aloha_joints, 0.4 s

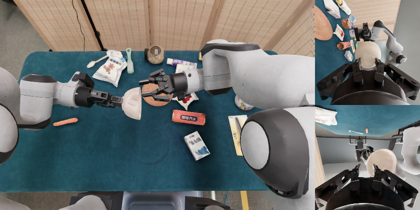R joints -1 29 8 -120 81 88 -14, 471 59 232, -26 97 2, -97 -26 0, 40. L joints 10 19 11 -135 -68 77 28, 407 145 231, -8 -100 -1, -9 0 100, 48. Camera 161 -11 861, 36 2 -93, 7 -100 0
[0.179, 0.326, 0.192, -2.365, -1.191, 1.339, 0.482, 0.57, -0.017, 0.501, 0.140, -2.096, 1.410, 1.530, -0.237, 0.47]

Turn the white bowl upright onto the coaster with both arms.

[0.178, 0.322, 0.193, -2.371, -1.189, 1.343, 0.479, 0.10, 0.006, 0.481, 0.153, -2.128, 1.444, 1.581, -0.238, 0.47]
